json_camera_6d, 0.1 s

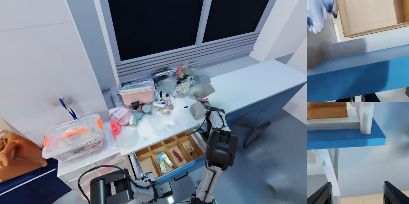R 363 255 855, 24 81 53, 89 -40 21, 55. L -19 521 807, -5 46 89, 97 -17 15, 11. Camera 886, -2 -70 -71
{"right": {"position": [0.363, 0.255, 0.855], "rotation": [-0.379, -0.425, 0.822, 0.894, -0.398, 0.207], "gripper": 0.055}, "left": {"position": [-0.019, 0.521, 0.807], "rotation": [-0.217, -0.874, 0.435, 0.975, -0.169, 0.147], "gripper": 0.011}}

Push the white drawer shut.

{"right": {"position": [0.363, 0.251, 0.857], "rotation": [-0.380, -0.433, 0.818, 0.894, -0.399, 0.204], "gripper": 0.056}, "left": {"position": [-0.041, 0.487, 0.835], "rotation": [-0.190, -0.918, 0.348, 0.979, -0.153, 0.133], "gripper": 0.010}}
